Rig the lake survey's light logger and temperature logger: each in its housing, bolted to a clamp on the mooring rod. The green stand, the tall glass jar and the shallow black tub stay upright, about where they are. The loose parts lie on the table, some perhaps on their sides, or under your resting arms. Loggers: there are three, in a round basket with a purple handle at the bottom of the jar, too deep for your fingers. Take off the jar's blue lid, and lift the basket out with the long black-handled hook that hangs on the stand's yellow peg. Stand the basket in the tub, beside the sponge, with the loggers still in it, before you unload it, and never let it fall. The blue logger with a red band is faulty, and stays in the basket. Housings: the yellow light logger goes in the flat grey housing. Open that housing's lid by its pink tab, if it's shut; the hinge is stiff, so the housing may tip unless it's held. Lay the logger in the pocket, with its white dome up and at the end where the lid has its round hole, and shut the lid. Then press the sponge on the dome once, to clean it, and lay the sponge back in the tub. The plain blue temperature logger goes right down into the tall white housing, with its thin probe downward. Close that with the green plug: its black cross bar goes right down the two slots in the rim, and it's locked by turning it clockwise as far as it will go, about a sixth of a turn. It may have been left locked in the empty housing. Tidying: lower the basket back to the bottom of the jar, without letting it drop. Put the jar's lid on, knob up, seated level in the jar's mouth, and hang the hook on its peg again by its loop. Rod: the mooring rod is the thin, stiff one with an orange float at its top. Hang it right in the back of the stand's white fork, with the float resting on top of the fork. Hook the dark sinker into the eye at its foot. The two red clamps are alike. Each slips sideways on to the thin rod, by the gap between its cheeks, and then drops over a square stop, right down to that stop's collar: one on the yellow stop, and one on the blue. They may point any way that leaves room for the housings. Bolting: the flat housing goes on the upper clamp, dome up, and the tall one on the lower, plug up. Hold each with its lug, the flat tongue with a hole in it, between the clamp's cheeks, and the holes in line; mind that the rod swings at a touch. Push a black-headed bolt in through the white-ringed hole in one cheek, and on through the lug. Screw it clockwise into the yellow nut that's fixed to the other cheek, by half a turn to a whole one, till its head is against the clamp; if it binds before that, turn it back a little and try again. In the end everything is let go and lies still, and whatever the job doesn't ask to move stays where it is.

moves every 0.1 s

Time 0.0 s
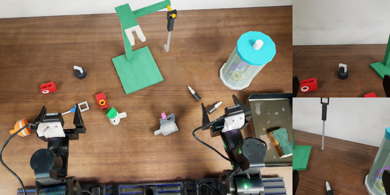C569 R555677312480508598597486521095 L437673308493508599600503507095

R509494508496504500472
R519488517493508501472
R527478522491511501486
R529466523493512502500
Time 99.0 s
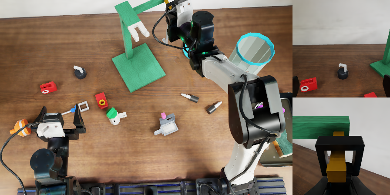C569 R520671391455524586589500547018 L437673308493508599600503507095

R500507497
R501507498
R500504499
R500502499
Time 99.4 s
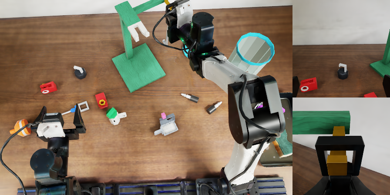C569 R520672390455525586589500547018 L437673308493508599600503507095

R500502499
R500502499
R500502499
R500502499
R500502499
R500502499
hold
R500502499
hold
R501502498
R502502497
R503502495
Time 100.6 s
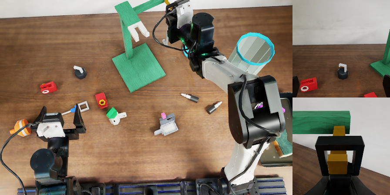C569 R520672390455524586589500546018 L437673308493508599600503507095

R504501494
R503502492499501499490
R503502491499502499490
R503502491499504499490
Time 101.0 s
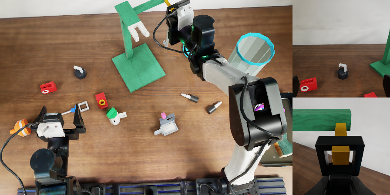C569 R521672388456524586589500546018 L437673308493508599600503507095

R503502491499504499490
R502502490499505500490
R502502489498504500490
R501502489498504500490
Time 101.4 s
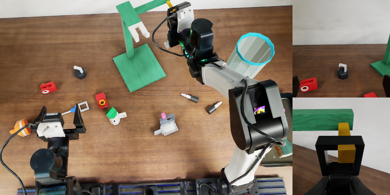C569 R522672386460524589591500541018 L437673308493508599600503507095

R501502489498504499490
R501502488499504499490
R499501488499503500490
R498501490
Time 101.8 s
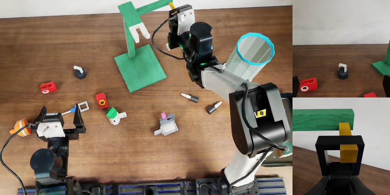C569 R523672385466524591593500536018 L437673308493508599600503507095

R497502492
R495501493
R495501493
R495501493
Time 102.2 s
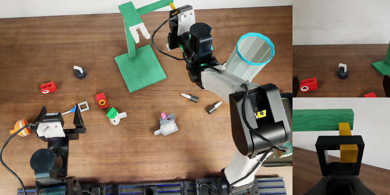C569 R524672384467524591594500534018 L437673308493508599600503507095

R495501493
R494501494
R494501495
R494501495
R494501496
